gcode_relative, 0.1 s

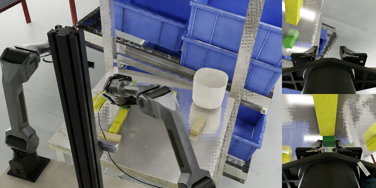R 382 85 27, 57 5 -82, -3 100 4, 26. L 417 316 105, 40 11 -91, -27 96 0, 54. Camera -555 -334 887, 74 27 -62, 34 -94 -1

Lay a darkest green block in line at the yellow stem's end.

T1 G91 G1 X0.0 Y0.0 Z0.0 A-0.1 B0.1 C0.2 S14.7
T2 G91 G1 X0.0 Y0.0 Z0.0 A0.0 B0.0 C0.0 S53.5
